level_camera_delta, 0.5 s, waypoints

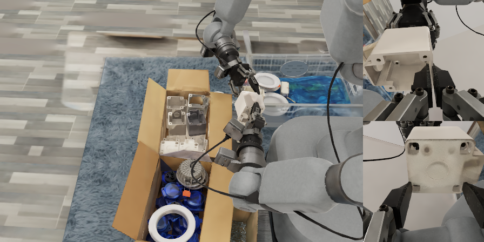R 207 846 865, 33 13 -93, -33 94 1, 60. L 205 816 809, 21 6 98, 30 -95 0, 3. Camera 1160, -1 74 68, 100 1 0

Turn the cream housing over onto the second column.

R499500500500500500520 L501500501501500500497
